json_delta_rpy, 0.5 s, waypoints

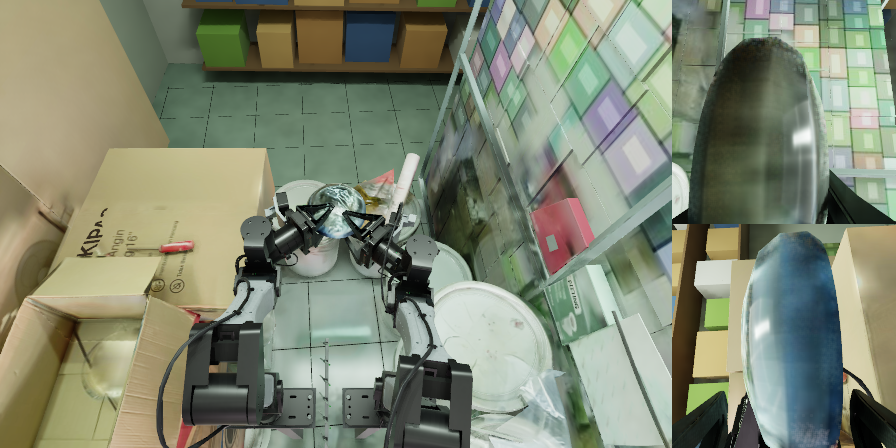R 332 -41 367, 68 73 -2, -3 0 -100, 71. L 362 4 368, 63 -78 -2, 3 0 100, 39. Camera -94 1 1041, 54 -2 -84, -1 -100 2

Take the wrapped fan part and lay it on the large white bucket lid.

{"right": {"position": {"x": 23.0, "y": 14.3, "z": 4.0}, "rotation": {"roll": 0.2, "pitch": -0.4, "yaw": -1.8}}, "left": {"position": {"x": 12.2, "y": 12.6, "z": 4.1}, "rotation": {"roll": -0.3, "pitch": -0.5, "yaw": 6.3}, "grip": 0.29}}
